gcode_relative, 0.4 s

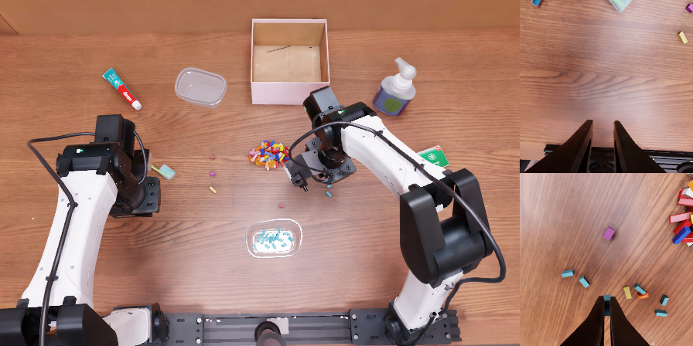R 334 -117 62, 4 2 -100, 90 44 4, 4. L 230 260 140, -1 -1 -100, 4 -100 1, 19. Camera 24 31 909, 34 0 -94, -2 -100 0

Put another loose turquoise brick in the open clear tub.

T1 G91 G1 X-41.5 Y27.7 Z23.8 A-0.6 B1.1 C-1.3 S1.3
T2 G91 G1 X0.0 Y0.0 Z0.0 A0.0 B0.0 C0.0 S19.5
